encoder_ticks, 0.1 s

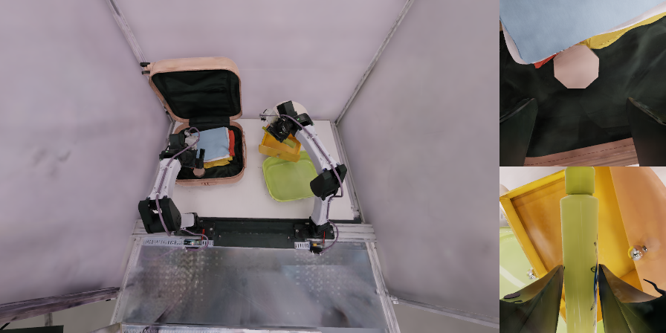R joints 26 112 120 -63 -1 -32, 428 -118 235, 51 27 -82, 76 -58 28, 30. L joints 7 76 62 -44 10 12, 309 320 147, 54 -11 -83, -16 -99 2, 81. Camera -165 19 969, 49 1 -87, 2 -100 0
2340,3321,3414,1329,2031,1689,30,2123,2912,2758,1546,2158,2189,81

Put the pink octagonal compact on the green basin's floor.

2323,3332,3409,1304,2047,1677,0,2130,2894,2684,1623,2167,2191,82
